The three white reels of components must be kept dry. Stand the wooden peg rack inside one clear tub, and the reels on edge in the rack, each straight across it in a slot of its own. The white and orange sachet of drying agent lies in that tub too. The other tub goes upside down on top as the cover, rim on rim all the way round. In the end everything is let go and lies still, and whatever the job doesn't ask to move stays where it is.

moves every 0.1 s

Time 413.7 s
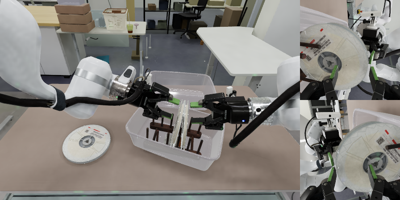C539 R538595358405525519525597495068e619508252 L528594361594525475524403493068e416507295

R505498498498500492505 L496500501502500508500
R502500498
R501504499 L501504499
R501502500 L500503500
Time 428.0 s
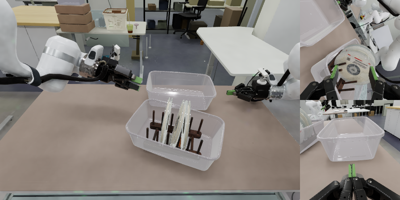C539 R602619423402514511511500599000e616535341 L495589392595527483513419442064e411509303

L478519544525504493500
L478524544526504492500
L480529542526505492500
L482531542526504492500
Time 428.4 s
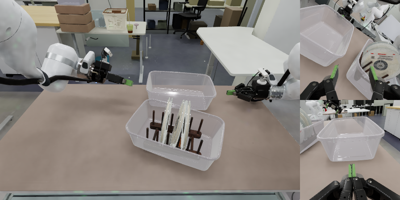C539 R602619423402514511511500599000e616535341 L486600410597522487501447415064e415518319

L488532543525504493500
L493531543525504493500
L499527541523504493500
L502525537520503494500
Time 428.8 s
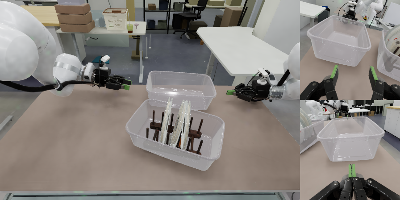C539 R602619423402514511511500599000e616535341 L483613426598517489492481402064e417533335

L504519529516502495500
L505515525513502496500
L504510517509502497500
L503507513506501498500
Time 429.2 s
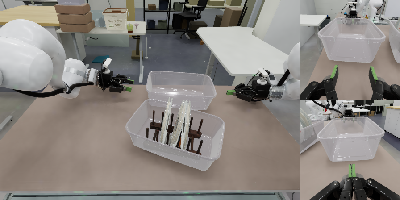C539 R602619423402514511511500599000e616535341 L484620435598514489489498401064e417543343

L502502506503500499500
L502500502
hold
hold
R493500501 L508500500
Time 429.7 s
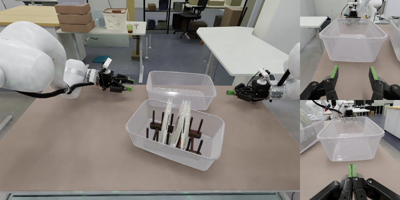C539 R602619423402514511511500599000e616535341 L485620436598513489489500401064e418545344

R486500502 L515500500
R473500503 L528500499
R465500504 L535500498
R466500504 L534500498
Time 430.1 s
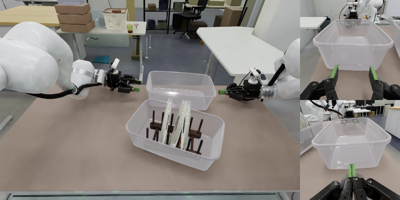C539 R590619424402514510511500599000e612533340 L496620435598513489489500401064e421545343

R471500504 L528500499
R482499503 L518499500
R487499502 L513500500
R490499502 L511501500
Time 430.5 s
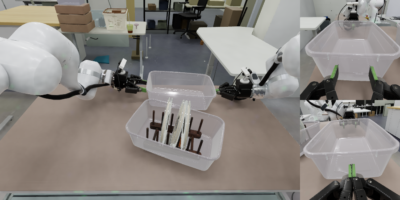C539 R583619425402514511511500599000e609531339 L504619434598513489489500401064e423545342

R490499502 L511501501
R490499501 L510500501
R489498501 L511500499
R489498500 L511500499
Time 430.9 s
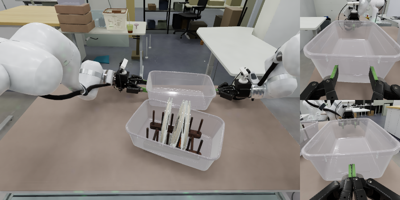C539 R582620426402515512512500599000e608531338 L505620434598514489489500401065e424545342

R489498500 L510500499
R489498500 L510500499
R489498500 L511500498
R489498500 L511500498
R489498500 L510500498
R489498500 L511500498
R489498500 L511500498
R489491500499499501500 L511493498
R489484500498499501500 L511485498
R489479499494499502500 L511480498495501501500
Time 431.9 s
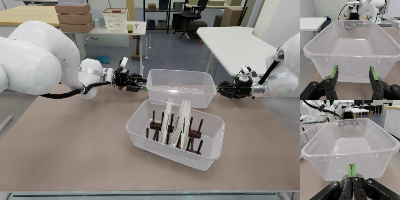C539 R582616427402515512513502599000e608530337 L505616435598514489489498401065e424544341

R489481497490499502500 L511482496490501501500
R488484497485498503500 L511485495484501501500
R488484496480498503500 L510485495480500501500
R488481497478497504500 L510481496478500501500
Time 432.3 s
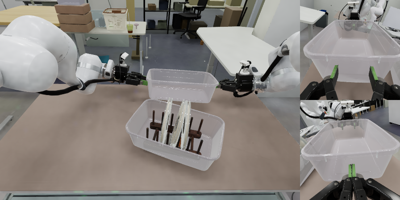C539 R581610426401514509512527595000e609528335 L505610434598513486490473404065e422542340

R489480497477497504500 L511480496477500501500
R490479497476496505500 L512481495476500501500
R489480497476497505500 L511482495476500501500
R489481495476497505500 L511481494476500501500
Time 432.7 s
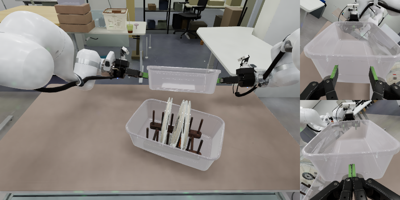C539 R581603425400509503508560580000e610527335 L505602433598509483492440420065e421540340

R488484494476497505500 L511481494476500502500
R488485492476497506500 L510482492476500502500
R488486490476498506500 L510483490476499503500
R487488488476499506500 L510484488477499503500
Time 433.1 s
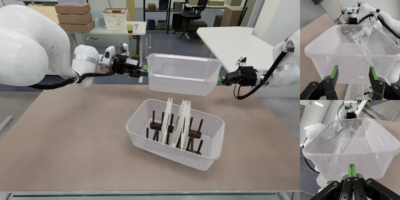C539 R581598421400502499501585553000e611527334 L504595431598507482496415447065e419537338

R487488487476499506500 L510484487477500504500
R487487486476499506500 L510484488477500504500
R487488487477500506500 L510485488477500505500
R486487487476500504500 L510486488477499505500
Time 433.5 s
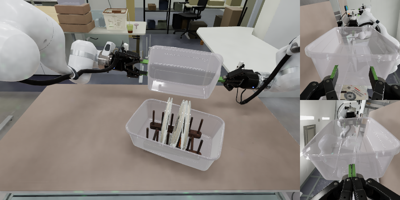C539 R579595415400494500495598519000e612524331 L504589428598508481504402479065e418532334

R486487486476500503500 L510485489477499505500
R487486486476500502500 L510486489477499505500
R487488486476500502500 L510488489476499506500
R487487486476499501500 L510488490477499506500
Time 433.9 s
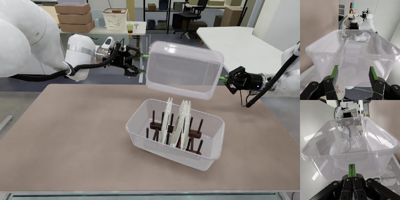C539 R578590408400491503491598482000e612518324 L503584426598509482512402515065e417528331

R486487487476499500500 L510488490477499506500
R487486487476499498500 L510488490477499507500
R487486486476499498500 L511488490477500507500
R487486486476499497500 L511489490478500507500
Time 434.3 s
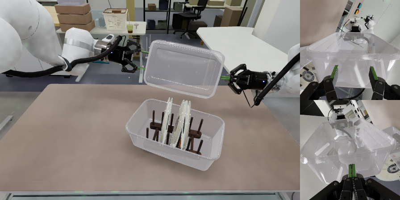C539 R577586402400495506492585448000e612513315 L503579424597513480521415548065e416525328

R487486487476499497500 L511491491477501507500
R486485487476499496500 L511491491477501507500
R486484488476499497500 L511489490477502507500
R486485488476499496500 L511491490477502507500
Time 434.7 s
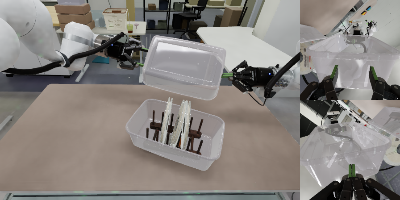C539 R576580397400502507496561421000e612507303 L503575422596516476529439574065e416524327

R486485489476499496500 L511491489477502507500
R486484490476499495500 L511492490477502507500
R486483490477499496500 L511492490477503506500
R486485489479500496500 L511493488479503505500
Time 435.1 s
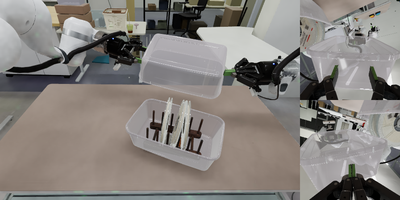C539 R574574392401510505498529404000e613505292 L502572420594517470534470589065e416525328

R486487488480500497500 L511495487480503505500
R485489479483500497500 L509496476484503504500
R483491471487500498500 L506496468487503503500
R482494462491500499500 L504498456491501502500
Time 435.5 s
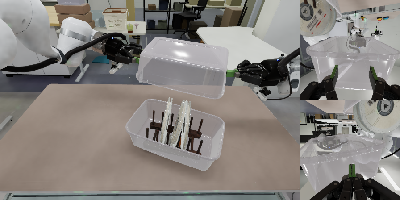C539 R572571383401513502499507400000e615503281 L501571413592515464537491592065e415524327

R482496457495500499500 L503498450494501501500
R483499455 L503500447497501500500
R483500455498500499500 L503501449
R484500456 L503501450499501500500
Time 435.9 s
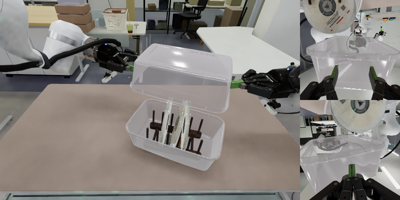C539 R568571364401514502498502400000e616505259 L497571395592514463538497592065e411514313

R484500457499500500500 L502500450498501501500
R485499463 L503500456
R487500469499501499500e488517458 L505501462
R490500480e488512473 L507501473
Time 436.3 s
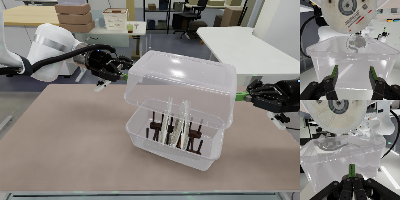C539 R565571347401514503497501400000e614512239 L494571378592515463538499593065e407507300

R491500485 L508500479
R492499494 L510499488
R493499499 L511500492
R494499501 L512500495
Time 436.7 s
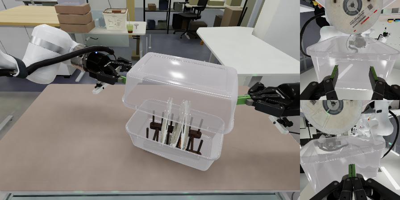C539 R564571345401514503497500400000e612514235 L493572375592515463538499593065e406506297

R494499501 L512500495
R494499501 L512500495
R494499501 L512499495
R494499501 L512499495
R494499501 L512499495
R495506500498500500500 L514506495498502500500
R497512499 L516514495497502500500
R497523499498500500500 L516524496498502499500
R496528500 L514528496
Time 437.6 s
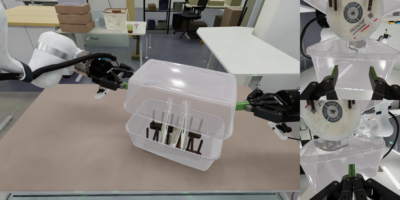C539 R565578344401514503496498400000e612513238 L494579375591514461539501592065e408508302

R494531501 L512529496
R494531501 L512529495
R494528501 L512527495
R494527500 L512526495
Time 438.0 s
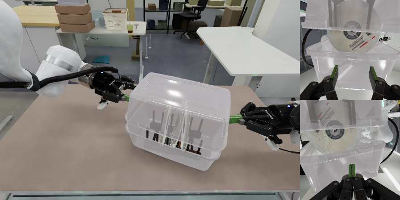C539 R565591344401515503496497400000e614508248 L494592375591514461539501592065e410511308

R494519500 L512518495
R494512501 L511511496
R494503502 L511503496
R494500502 L511500496
